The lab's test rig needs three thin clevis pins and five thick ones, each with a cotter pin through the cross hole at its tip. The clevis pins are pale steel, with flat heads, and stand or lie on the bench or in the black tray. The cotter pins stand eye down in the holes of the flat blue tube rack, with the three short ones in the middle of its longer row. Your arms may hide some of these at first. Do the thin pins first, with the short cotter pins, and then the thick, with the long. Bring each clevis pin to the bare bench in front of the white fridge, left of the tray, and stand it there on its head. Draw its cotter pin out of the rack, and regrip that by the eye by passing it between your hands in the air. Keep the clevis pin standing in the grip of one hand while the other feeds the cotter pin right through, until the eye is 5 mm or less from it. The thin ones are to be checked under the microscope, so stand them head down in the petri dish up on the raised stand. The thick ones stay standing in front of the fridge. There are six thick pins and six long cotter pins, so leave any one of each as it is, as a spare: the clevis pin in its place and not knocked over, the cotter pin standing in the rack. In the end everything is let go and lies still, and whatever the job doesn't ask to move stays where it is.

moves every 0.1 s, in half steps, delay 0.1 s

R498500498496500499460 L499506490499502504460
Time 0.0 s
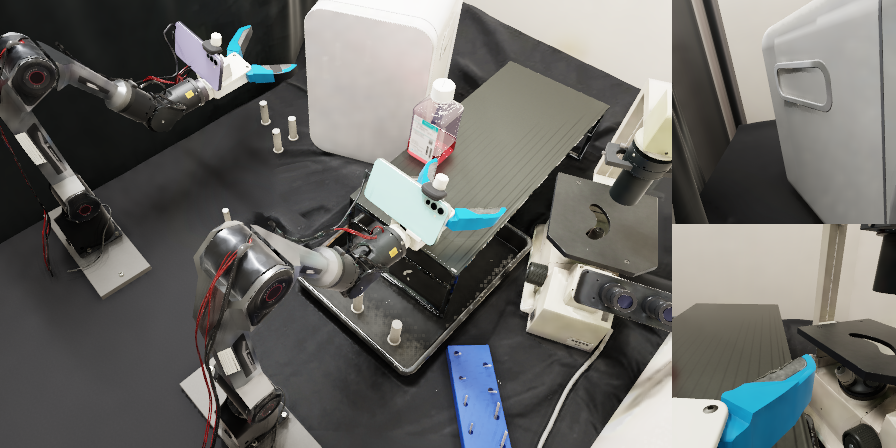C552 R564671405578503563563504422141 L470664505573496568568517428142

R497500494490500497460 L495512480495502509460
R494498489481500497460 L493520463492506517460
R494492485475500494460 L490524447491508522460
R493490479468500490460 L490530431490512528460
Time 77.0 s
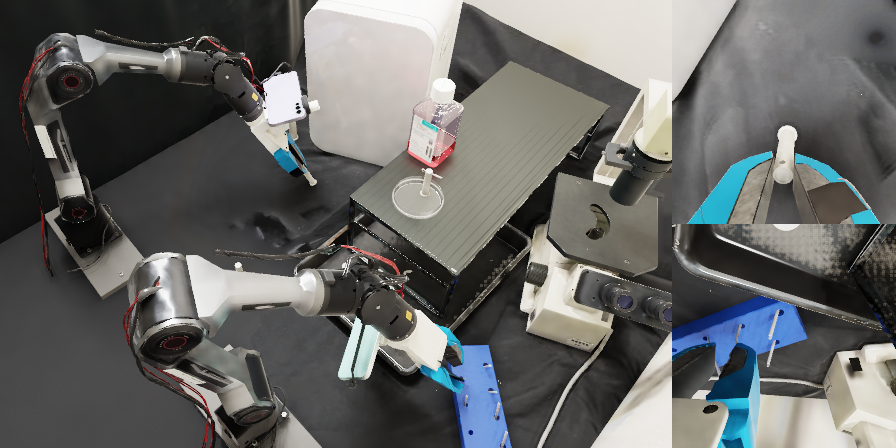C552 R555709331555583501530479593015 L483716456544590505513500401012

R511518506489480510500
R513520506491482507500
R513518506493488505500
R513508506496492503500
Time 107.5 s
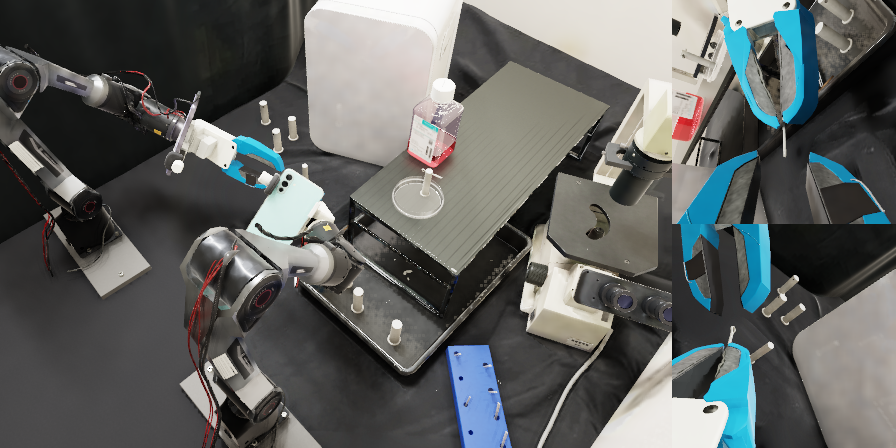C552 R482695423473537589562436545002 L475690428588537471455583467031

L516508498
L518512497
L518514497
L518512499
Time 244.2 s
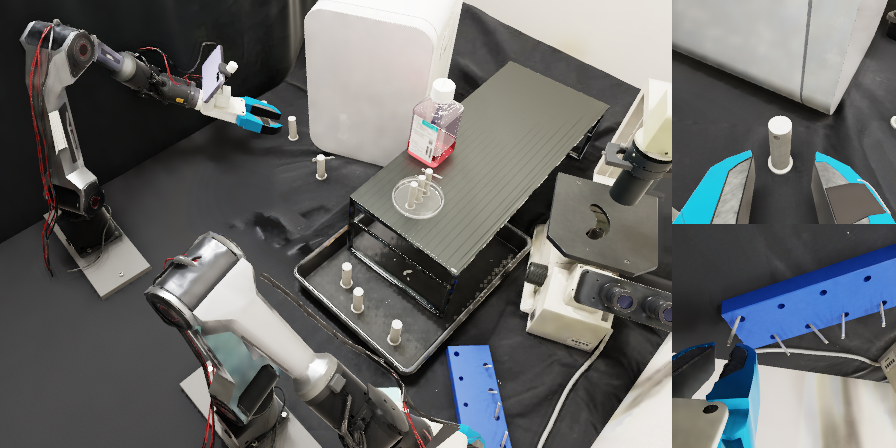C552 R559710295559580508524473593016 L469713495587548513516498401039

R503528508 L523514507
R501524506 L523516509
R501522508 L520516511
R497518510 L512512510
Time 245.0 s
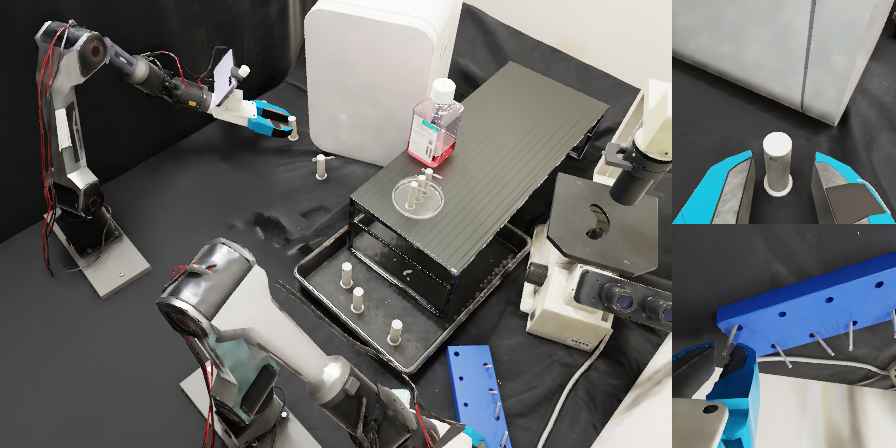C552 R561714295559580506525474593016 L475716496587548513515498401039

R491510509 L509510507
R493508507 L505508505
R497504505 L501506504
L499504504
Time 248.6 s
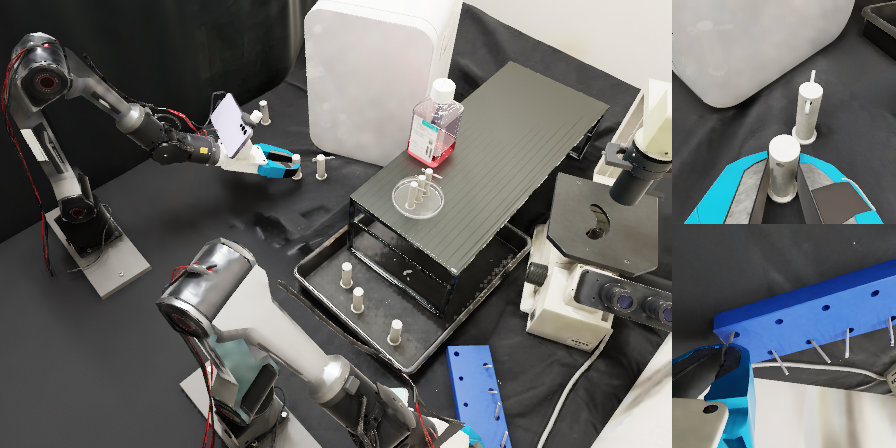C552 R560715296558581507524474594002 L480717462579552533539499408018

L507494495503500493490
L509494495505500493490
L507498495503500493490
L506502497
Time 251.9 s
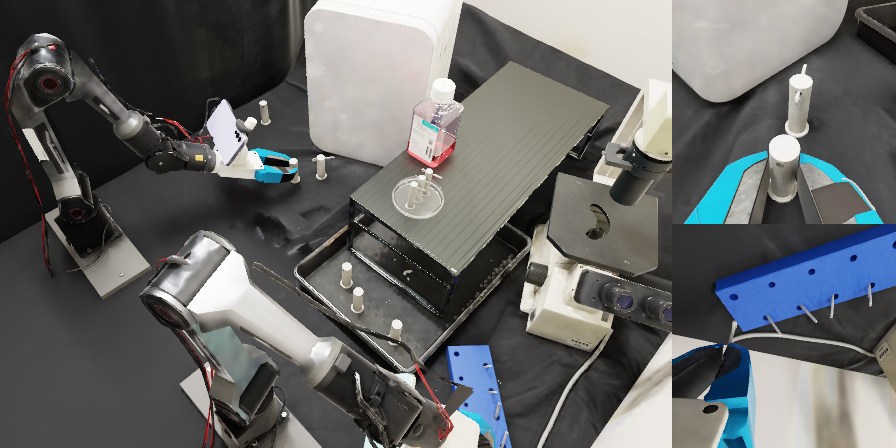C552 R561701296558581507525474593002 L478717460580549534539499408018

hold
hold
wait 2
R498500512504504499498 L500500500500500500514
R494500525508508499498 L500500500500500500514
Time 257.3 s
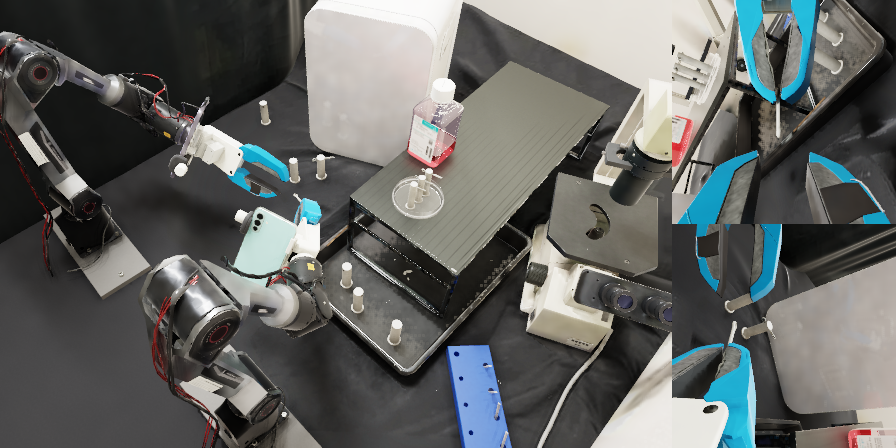C552 R488695413495528596547416528002 L477692423585534461452582469030

R492502517503494504498 L505494509506502497500
R492504517503496504498 L505494509
R495504519 L505494509
R496500515 L505496509
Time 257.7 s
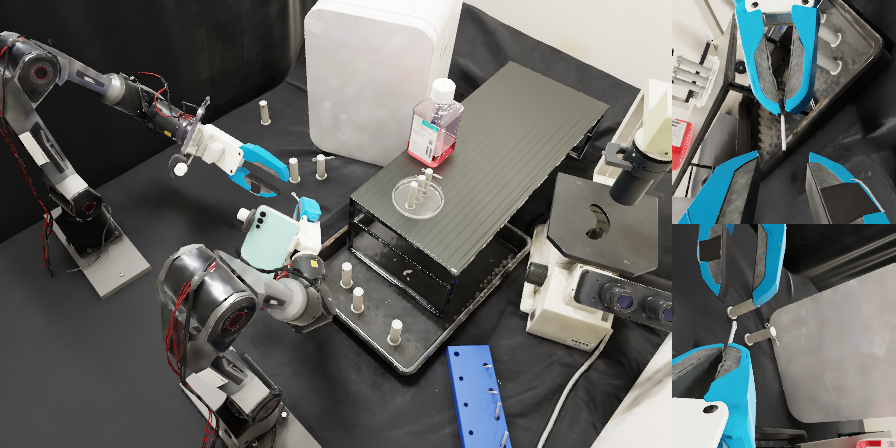C552 R486697415492529595547417529002 L477692423585535460453583471030

R499496510 L503498506
R501494508 L503498506
R501494506
R501496506
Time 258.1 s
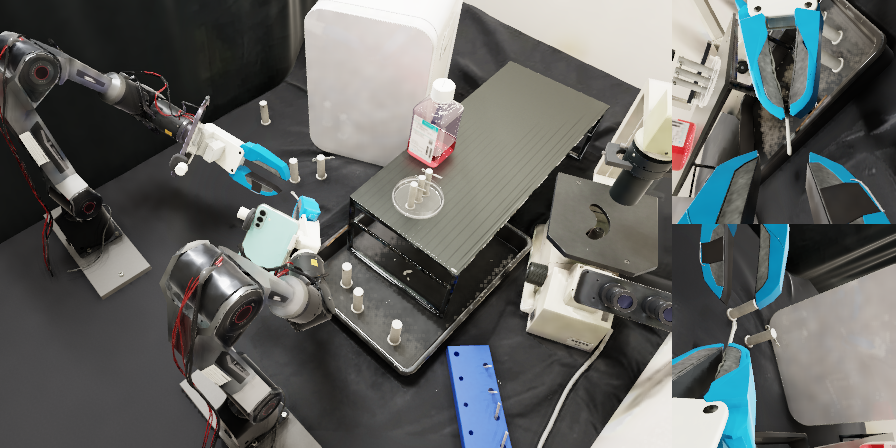C552 R486697416492528596548417529002 L478691424585534460453584472030

R501496504
hold
hold
hold
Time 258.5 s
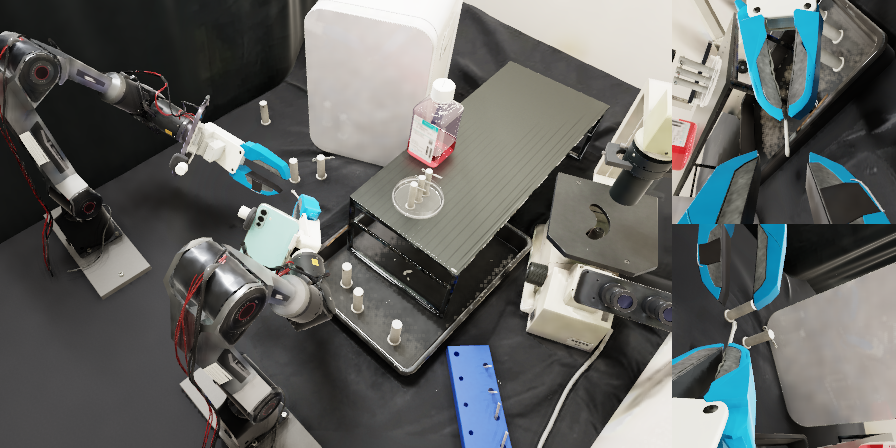C552 R486697416492527596548417528002 L478691424585534460453584472030

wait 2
L508504497
L513508494
L518510495
L514510496
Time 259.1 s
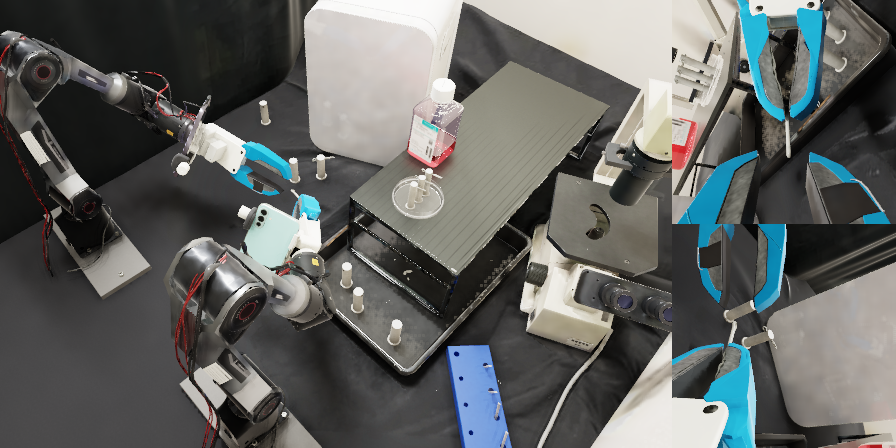C552 R487696416492527596548417528002 L479692424585533460454584471030

L512510498
L514512498
L516512496
L516512496
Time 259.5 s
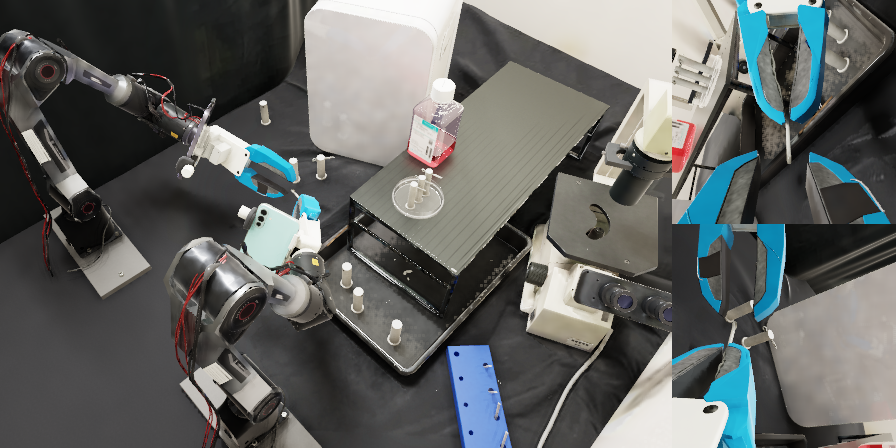C552 R487696416492527596548417528002 L481693423585533460454584471030

L510510497
L506508499
L502506500
L502506500
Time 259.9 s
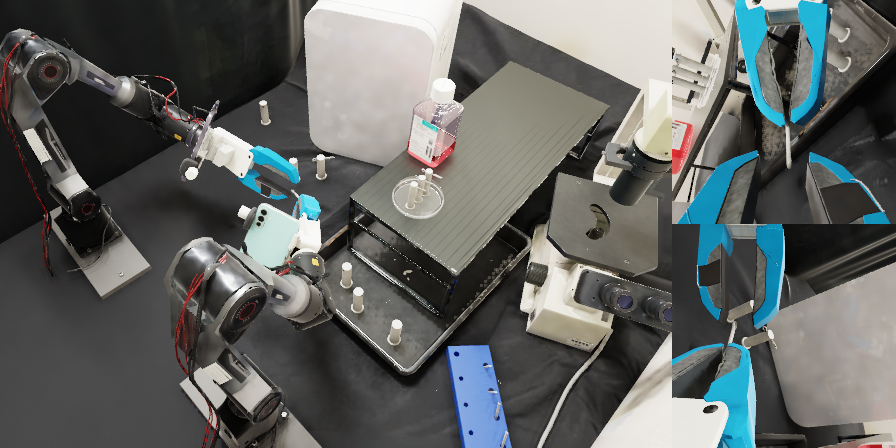C552 R487696416492527596548417528002 L482693423586533461454584471030

L500506500
L500506500
L500506500
hold
hold
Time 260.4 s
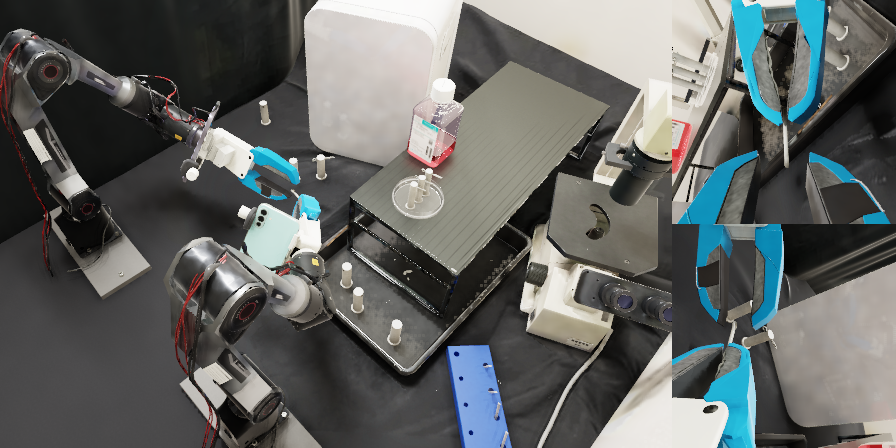C552 R487696416492527596548417528002 L482694423585534461453584472030

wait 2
L499500496
L499502492
L499502494
L497502494
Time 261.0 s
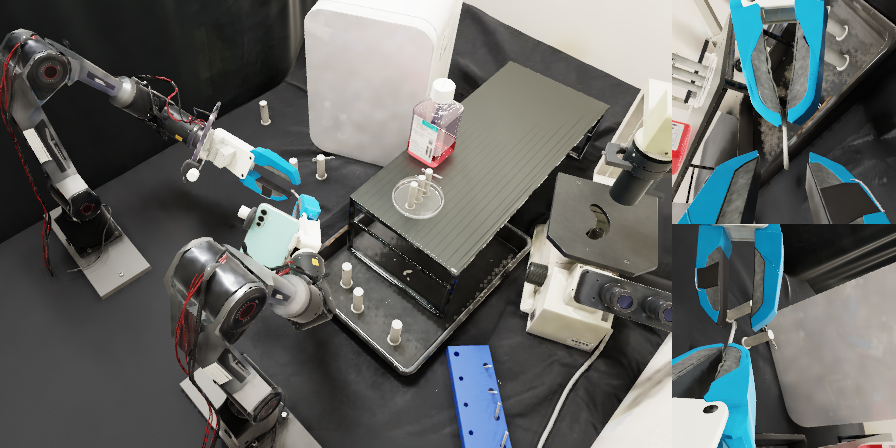C552 R487696416492527596548417528002 L483694422585534461454584472030

L497502494
L495504495
L495502497
L495502497
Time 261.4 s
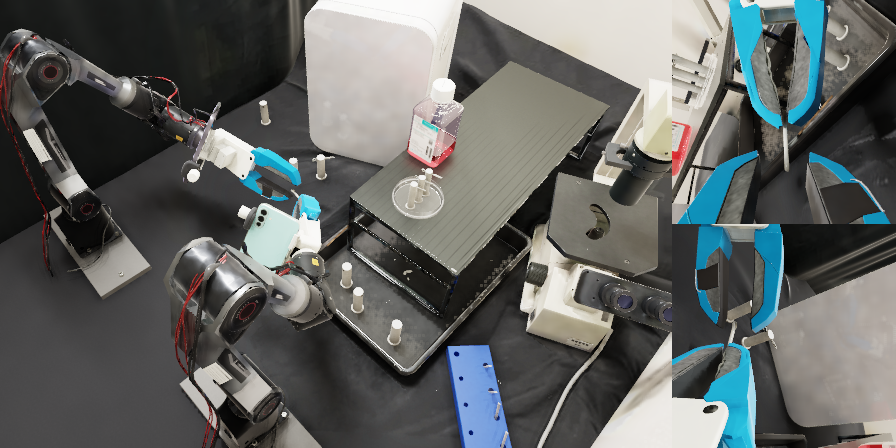C552 R487696416492527596548417528002 L483694422585534461453584472030

L497500496
hold
hold
hold
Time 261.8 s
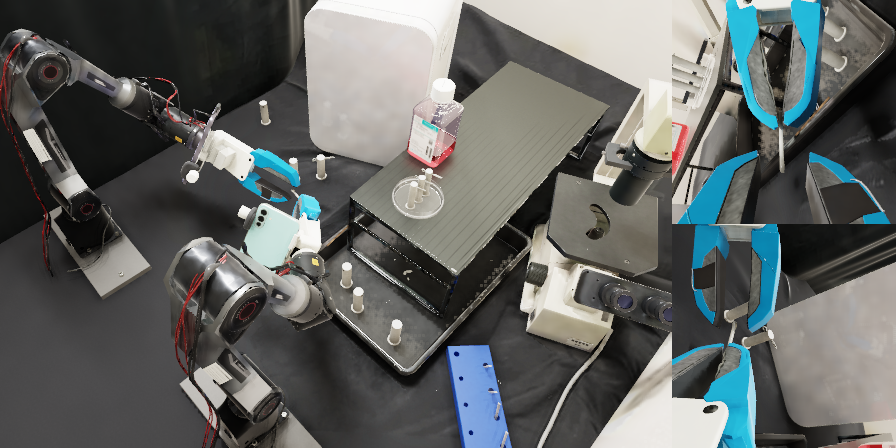C552 R487696416492527596548417528002 L482694422585534461453584472030

hold
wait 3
L500502500500500500469
L500500500500500500469
L500500500500500500484
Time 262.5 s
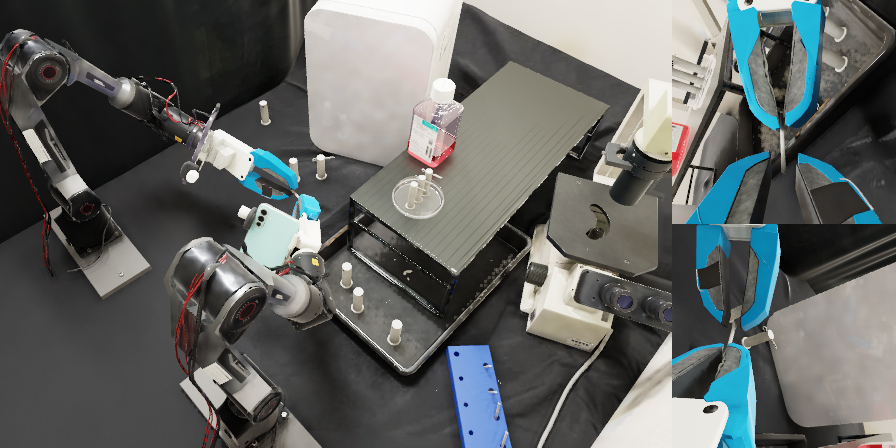C552 R486697416492527596548417528002 L482694422585534461453584472003

hold
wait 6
R500500500500498500532
R500500500500498500532
R498500500500498500522
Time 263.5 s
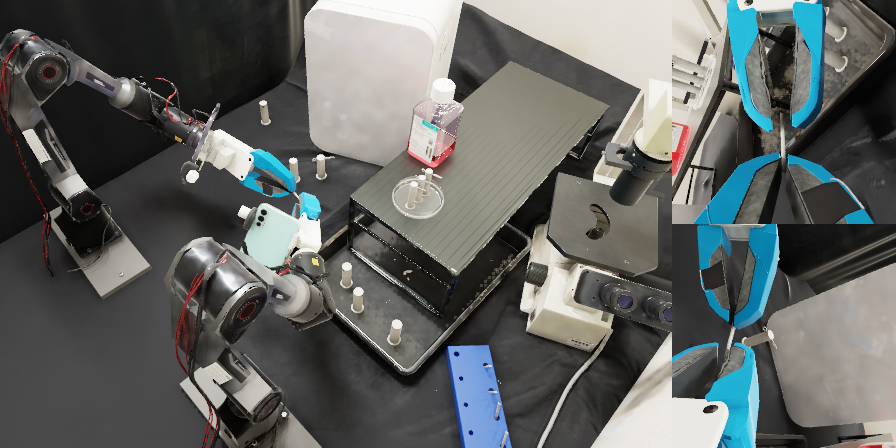C552 R487696416491527596548417528029 L482694422585534461453584472003

R498500498500500500505
hold
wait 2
R501500490498500502500
R501500482499502506500
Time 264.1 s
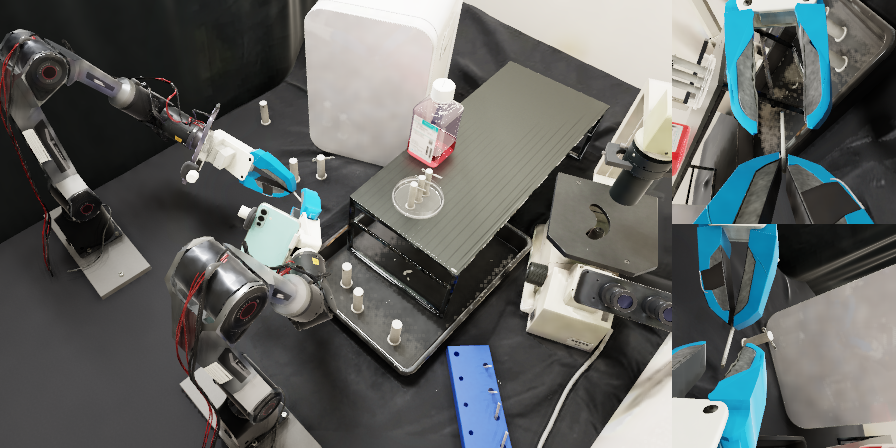C552 R487696416491527596548417528033 L482694422585534461453584472003

R502504484498502514500 L497502505496496503498
R499508490497502521500 L493504509493494505498
R497516507496502529500 L487506520487490508498
R499526520493502537500 L482508527483486509498
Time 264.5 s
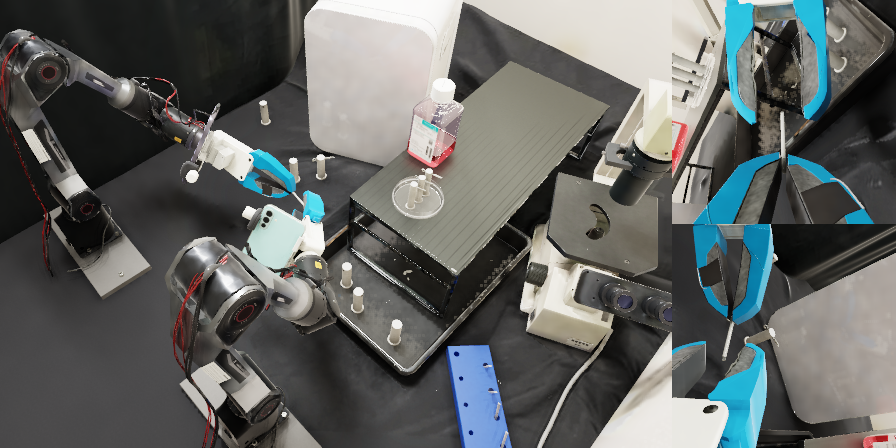C552 R487697415490528596556422528033 L482695422586535462452582469003

R502532540494504541500 L477512536477482511498
R504534556494508543500 L473512536474478514498
R502536568494510543500 L469512539470476514498
R505536576494514543500 L468512543466474515498
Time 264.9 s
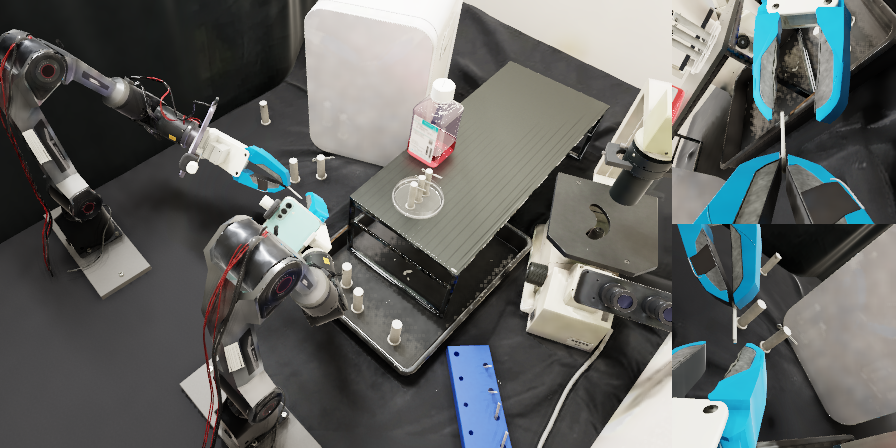C552 R486704422486529595573439530033 L478697429587537468452574453003

R501534579494516543500 L466514545466474513498
R499532579492518546500 L466514543464474513498
R493528574490518544500 L468512541463474511498
R490524570488518544500 L469512539461474510498
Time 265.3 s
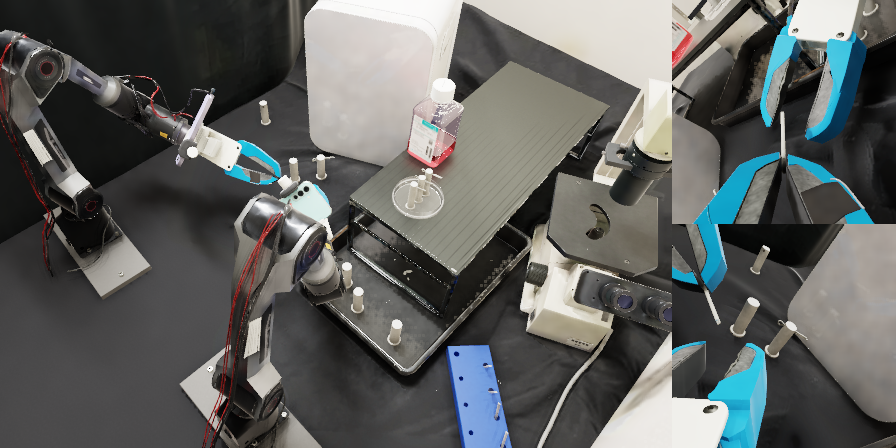C552 R484710435486530595588459525033 L473701438589539476456559433003

R487522561486520542500 L469512539461474510498
R484520555484520543500 L469514537461474510498
R483520549484520541500 L469516537459474508498
R485520547485518538500 L469518537459476508498
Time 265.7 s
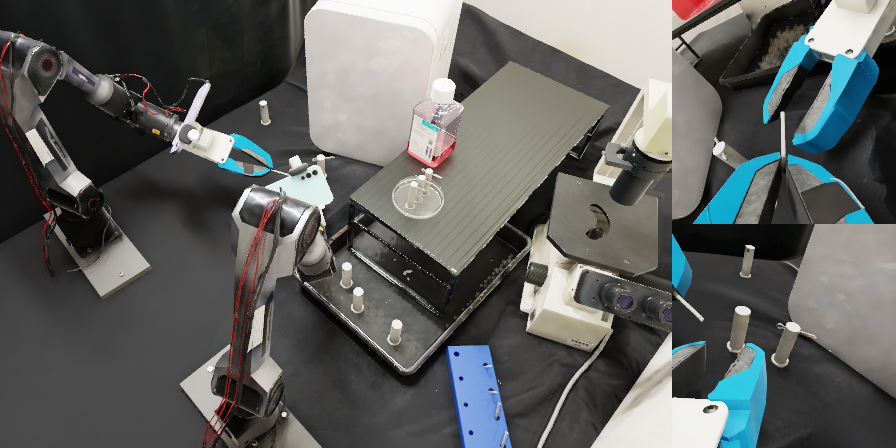C552 R480713444488534593596482519033 L467703447590540483465543417003

R486526542486516532500 L471520537457476508498
R487530538488514528500 L473520536458478506498
R494524525492510517500 L483510525470484502498
R497524519494508511500 L487506524474488502498
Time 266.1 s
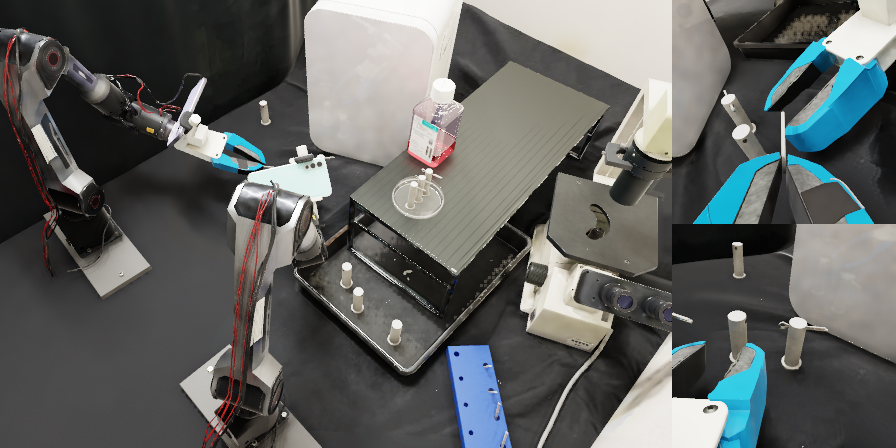C552 R478716450489537592599496513033 L463707453590542487475525406002

R498522516497506507500 L489506522476488501498
R500520516497504507500 L491506522478490501498
R499514510 L493508519480492501498
R501504506 L494508515482494501498
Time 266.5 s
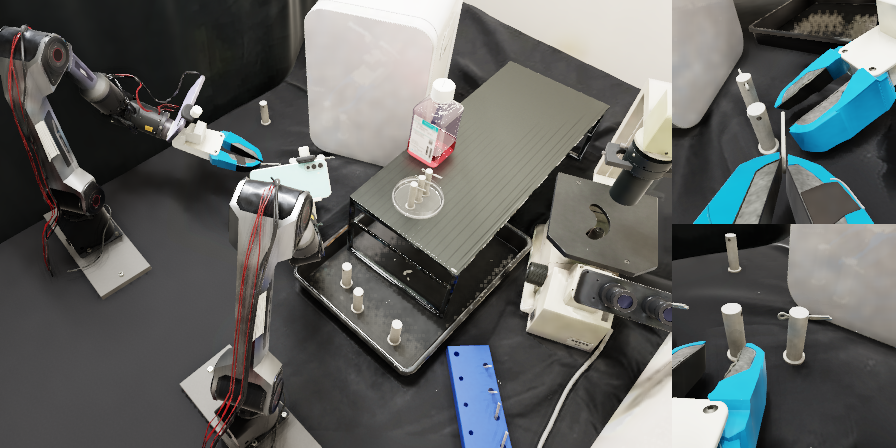C552 R477720452490538592599500511033 L461710457590542489482512402002

R501500504 L496506513484494498498
L497502508486496498498
L501502508488498498498
L503504508488500498498
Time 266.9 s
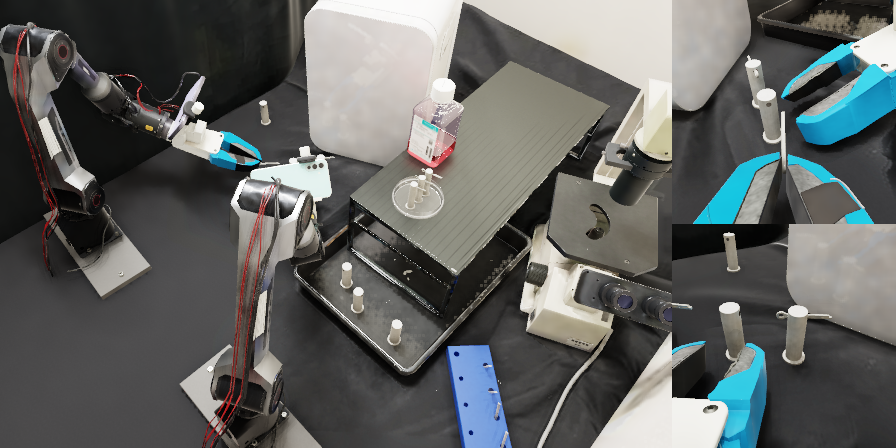C552 R477720452490538592599500510033 L460712459590543489485506401002

L505506507488500500498
L503504504490500499498
L502500500493500497498
hold
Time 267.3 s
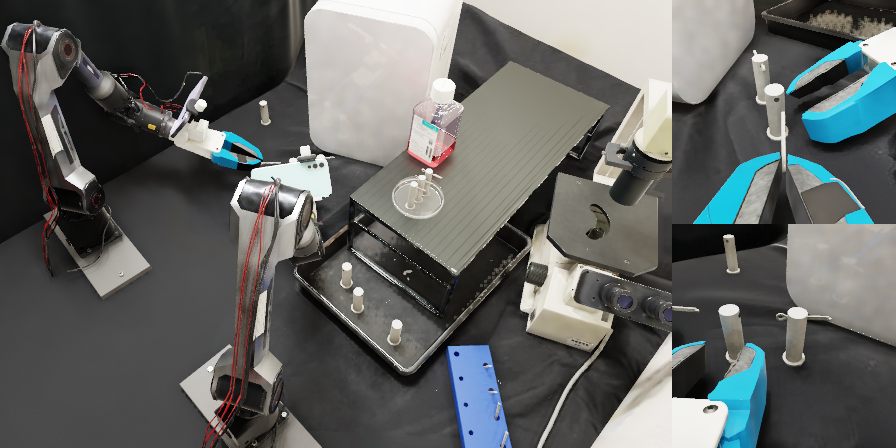C552 R477719453490538592599501510033 L460713460590543488486502401002

L501496496
L502494498
L502494498
L502494498
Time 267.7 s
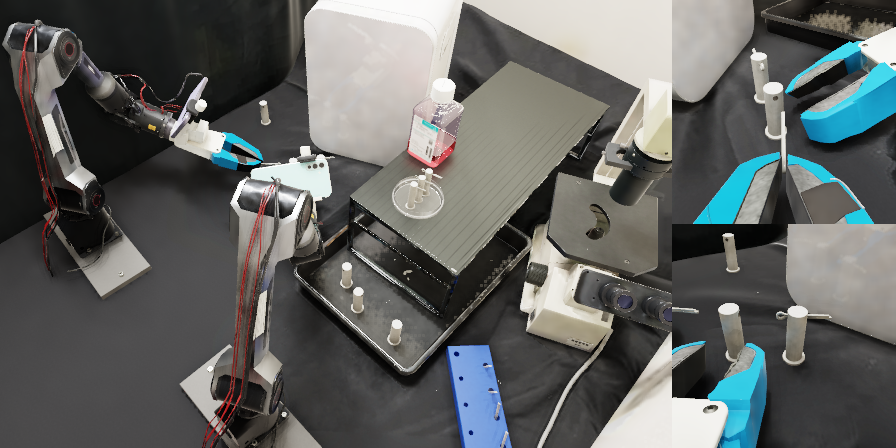C552 R477720453490538592599501510033 L460713460590542487486501401002

L500496500
hold
hold
hold
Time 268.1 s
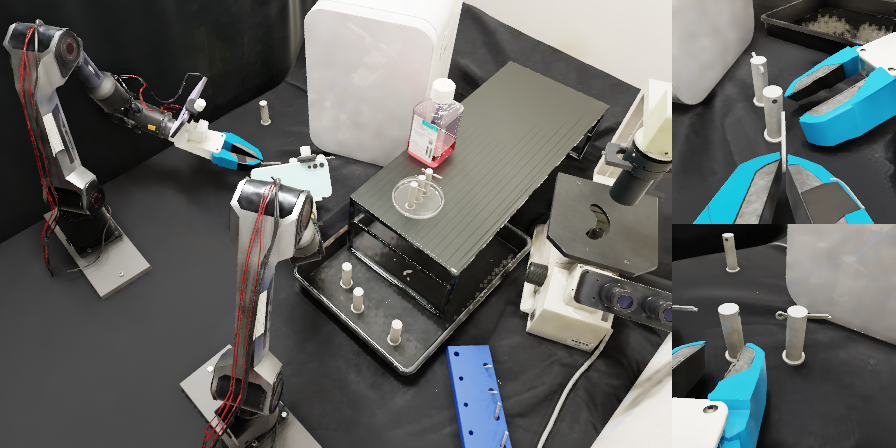C552 R477720453490538592599501510033 L460713460590541487486500401002

hold
R499504508
R497506519
R496508525
R498508525
R499508520
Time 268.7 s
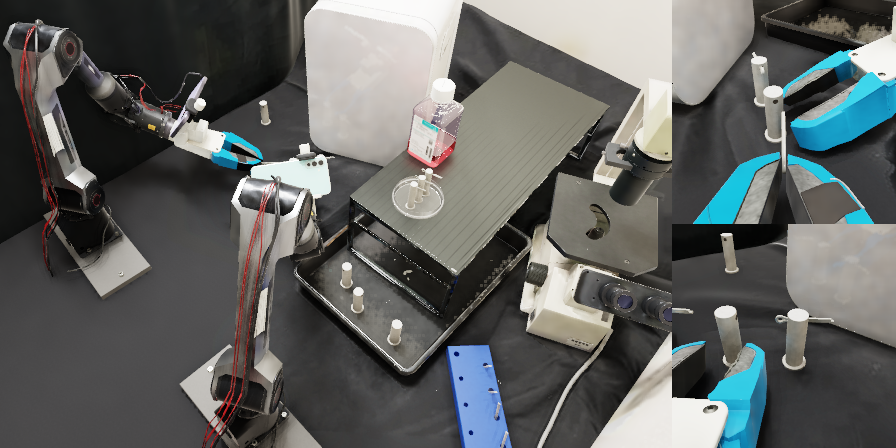C552 R477721456490538592599501510033 L460713460590541487486500401002

R499508518
R499506510
R497504510
R498504512
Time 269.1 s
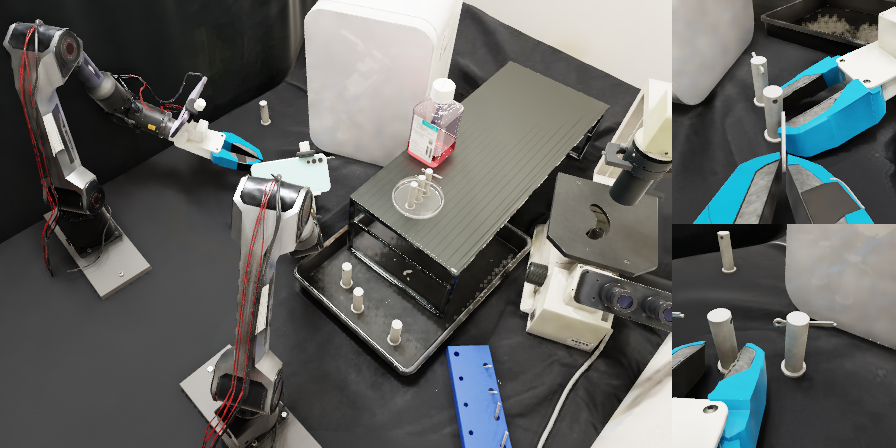C552 R477722458490539592599501510033 L460713460590541487486500401002

R498504516
R500504512
R501502506
hold
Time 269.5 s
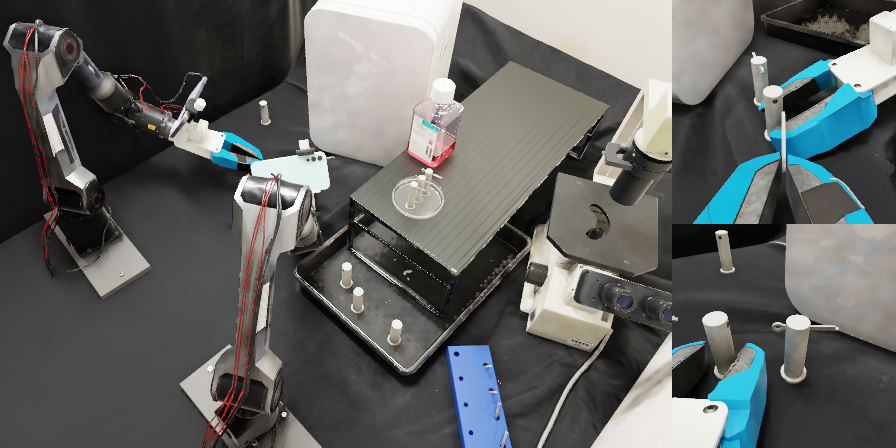C552 R476723460490539592599501510033 L460713460590541487486500401002

hold
hold
R500500500500500500466 L506500501
R500500500500500500466 L510500501
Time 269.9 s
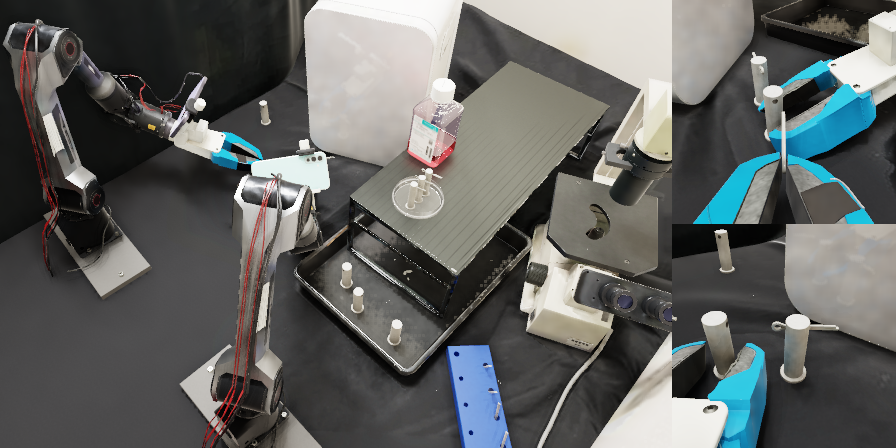C552 R476723460490539592599501510020 L460713460590541487486500401002

R500500500500500500481 L512502502
R500500500500500500481 L515502504
R500500498500500500482 L517502504
L515502506
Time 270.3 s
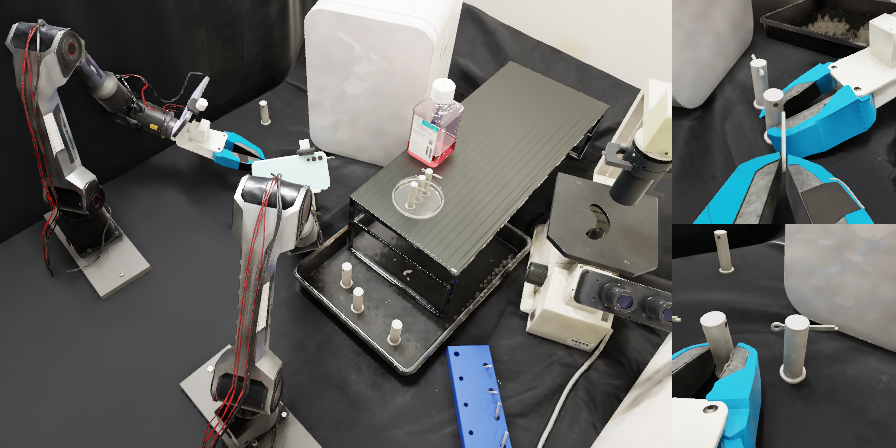C552 R476723461490539592600501510018 L462713460590540486485501401002

L513504506
L509506507
L505508507
L503508506
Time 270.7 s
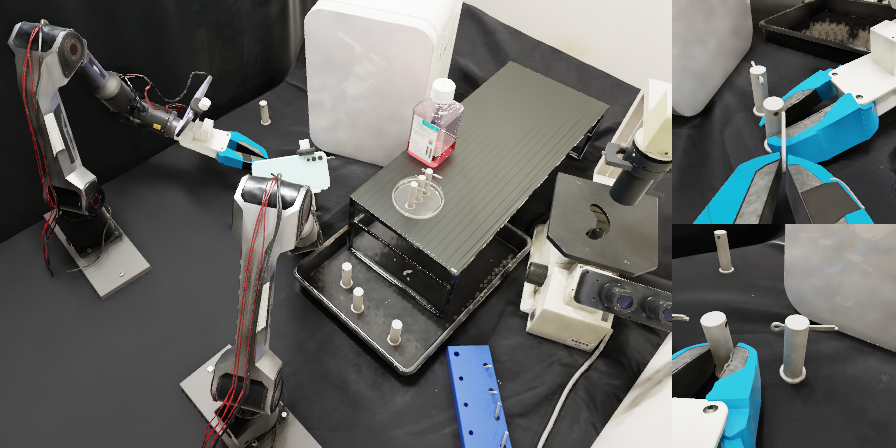C552 R476723461490539592600501510018 L464712460591540486484501401002

L501508506
L501508506
L501508506
L501506506
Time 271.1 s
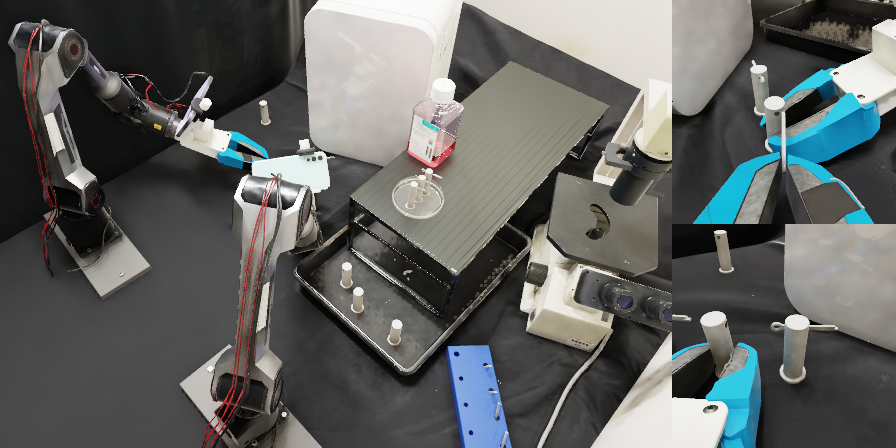C552 R476723461490539592600501510018 L464713460590540487485501401002

L501504504
hold
hold
hold
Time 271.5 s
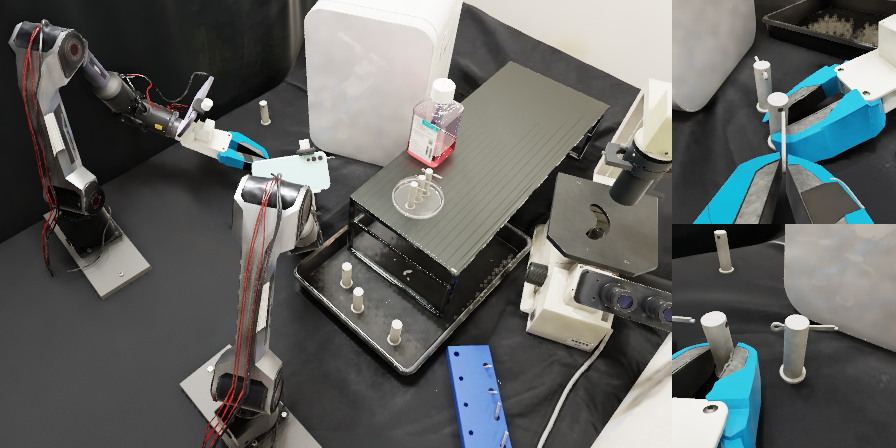C552 R476723461491539592600501510018 L464713461590541487486501401002

hold
L504500499
L506500501
L508500501
L508502501
L506502501
L504502501
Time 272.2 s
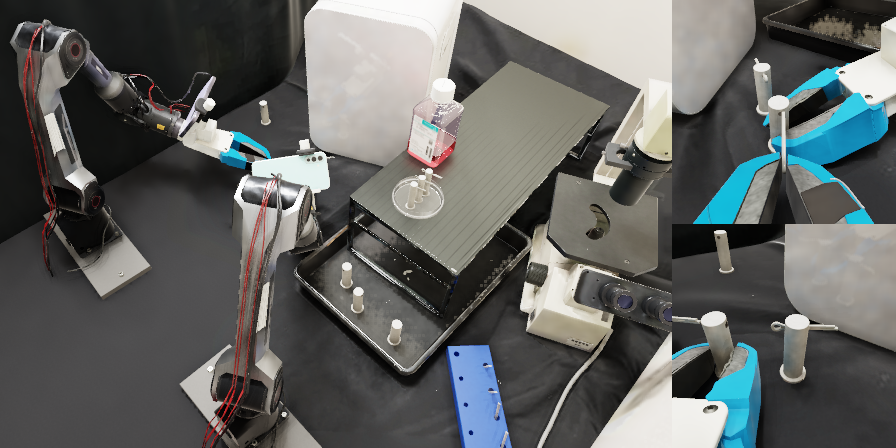C552 R476723461491538592600501510018 L465713460590541487486500401002

L503500504
L503500504
L503500504
L502500502
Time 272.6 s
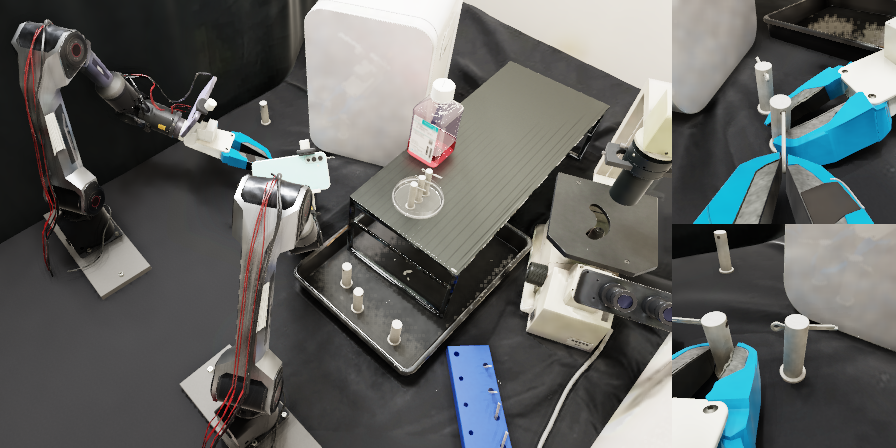C552 R476723461491538592600501510018 L465714461590541487486501401002

L502500502
L502500502
L502500502
L503500504
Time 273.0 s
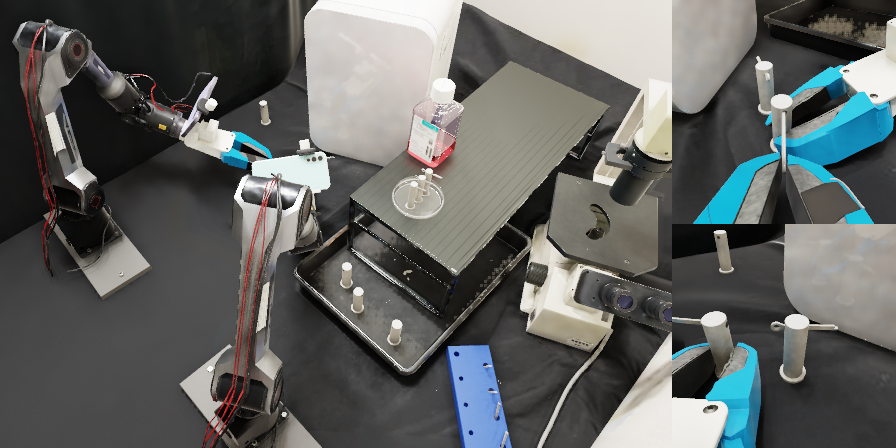C552 R476723461491538592600501510018 L466714461590541487486500401002

L503502504
L503500504
hold
hold
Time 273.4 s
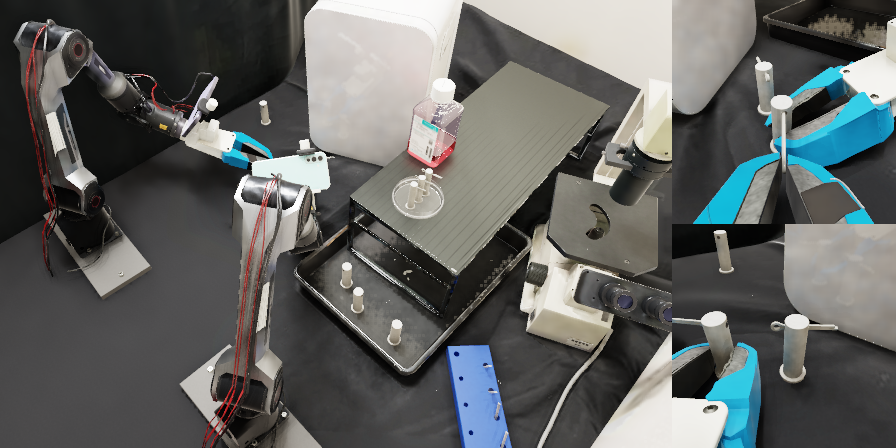C552 R476723461491538592600501510018 L466714461590541487485500401002

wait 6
L500498500499494508498
L500496498498486514498
L499494494499480518498
L497496494499478520498
L497496492497478521498
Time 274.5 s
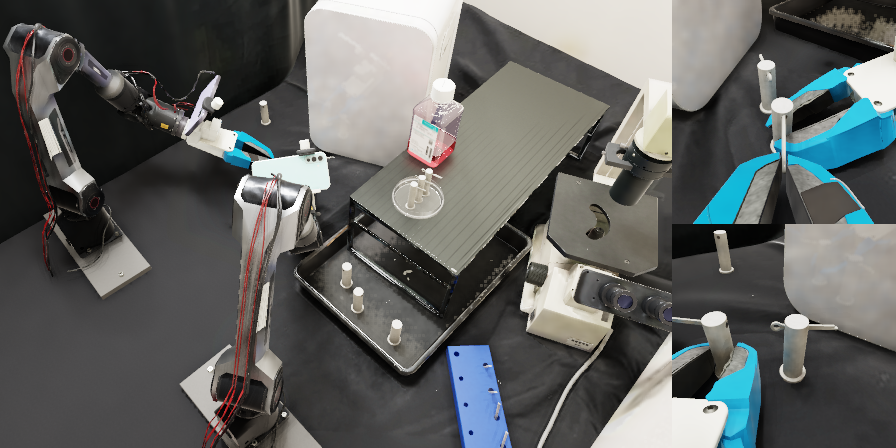C552 R476723461491538592600501510018 L467713460587549493493500400002

L497496492497478521498
L495496491497476521498
L495496491497476521498
L499498494498484514498
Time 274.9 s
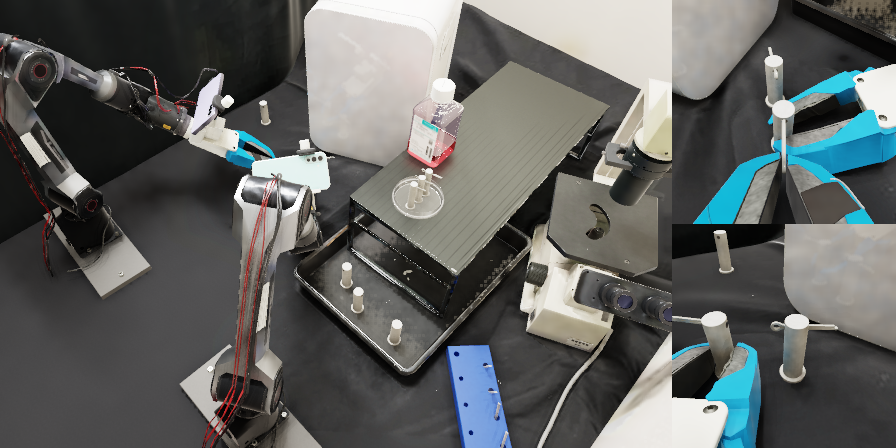C552 R476723461491538592600501510018 L467712459581558503505498400002

L502500498499492508498
L510500501
L516500500
L522502501
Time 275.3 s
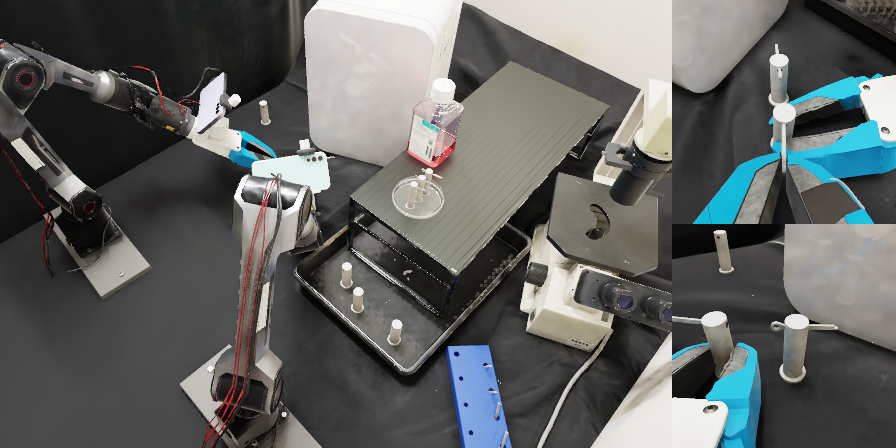C552 R476723461491538592600501510018 L469712459579560505509497400002

L522502501
L516502502
L514502500
L514502500
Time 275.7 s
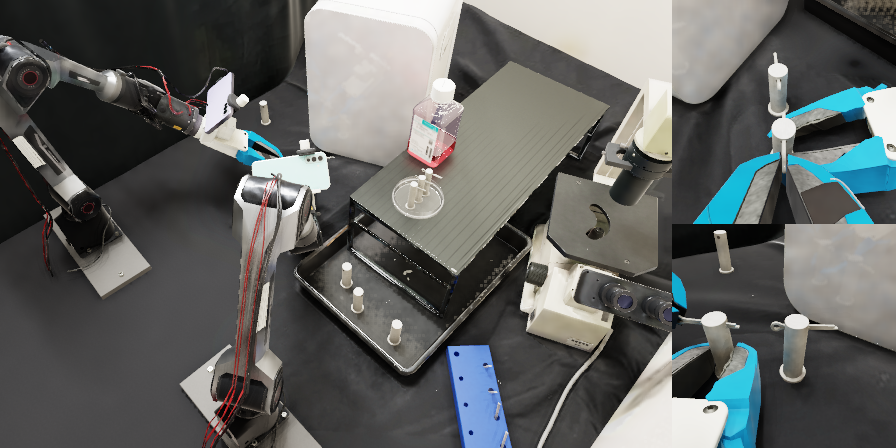C552 R476723460491539592600501510018 L472712459579561505509497400002

L514502500
L512502500
L512502500
L508502499
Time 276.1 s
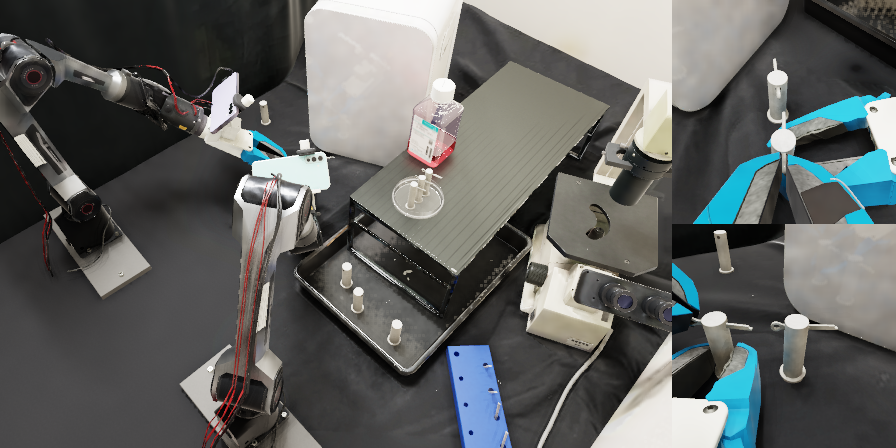C552 R476723460491539592600501510018 L475712459579561505509497400002

L504502499
hold
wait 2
R500500502500500500514 L498502498502500502514
R500500502500500500512 L498502498502500502512
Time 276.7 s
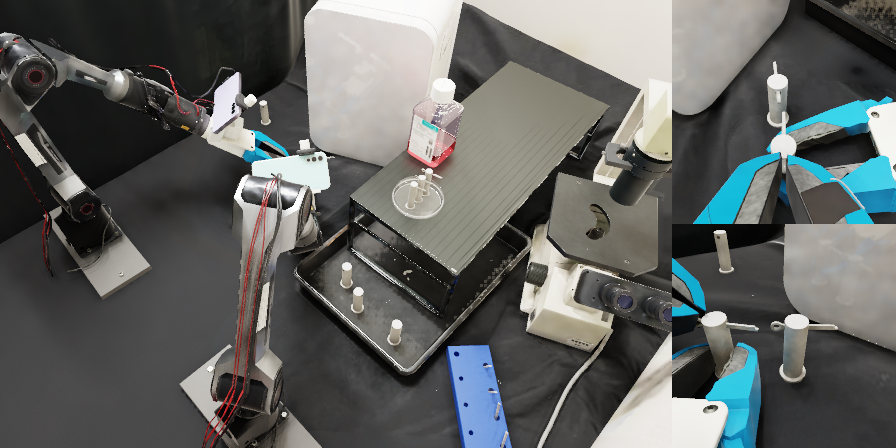C552 R476723461491538592600501510019 L475712459579561506509498400006

R500500500500500500509 L498502500502500502508
hold
hold
hold
